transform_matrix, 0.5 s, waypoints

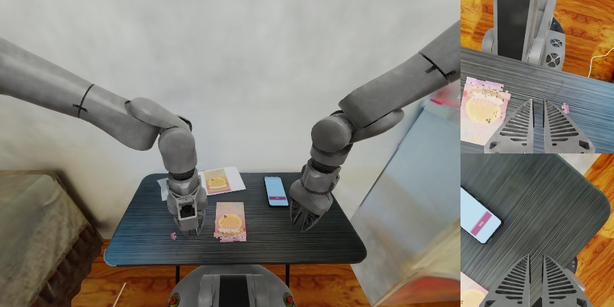R 222 -203 59, 0 0 -100, -77 -64 0, 23. L 210 128 41, -1 1 -100, -25 97 1, 19. Base. Camera -112 23 575, 81 -2 -59, -1 -100 1
right matrix: 0.641 -0.767 0.003 0.222 -0.767 -0.641 -0.002 -0.203 0.004 -0.001 -1.000 0.059; gripper: 0.023
left matrix: -0.969 -0.248 -0.007 0.210 -0.248 0.969 0.005 0.128 0.005 0.007 -1.000 0.041; gripper: 0.019
base: 0.000 0.000 0.000

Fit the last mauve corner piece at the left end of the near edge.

right matrix: 0.640 -0.768 0.003 0.222 -0.768 -0.640 -0.001 -0.203 0.003 -0.002 -1.000 0.059; gripper: 0.024
left matrix: -0.905 -0.425 -0.002 0.216 -0.425 0.905 0.001 0.197 0.002 0.002 -1.000 0.028
